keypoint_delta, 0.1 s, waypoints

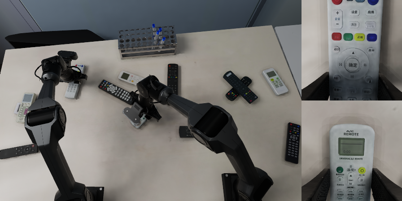R -62 859 309, -13 98 -12, -72 -1 70, 49. L -385 867 481, 2 99 16, 99 0 -13, 48. Camera 886, -3 92 40, 100 4 0

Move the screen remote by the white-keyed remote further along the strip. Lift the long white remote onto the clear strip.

R549462489476500508513501499 L521458474486499503517499501
